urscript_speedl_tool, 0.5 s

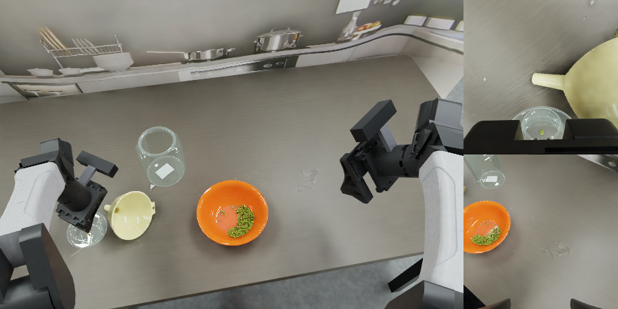R 257 611 368, -47 74 48, 70 -1 71, 74. L -354 778 332, 6 99 13, 91 0 -42, 12. Camera 824, 0 82 58, 100 0 0

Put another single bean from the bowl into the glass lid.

speedl(in_tool([0.000, 0.000, 0.000, 0.00, 0.00, 0.00]), a=5) # right
rq_move(0) # right
speedl(in_tool([0.051, -0.019, -0.117, 0.10, 0.12, 0.02]), a=5) # left
rq_move(216) # left
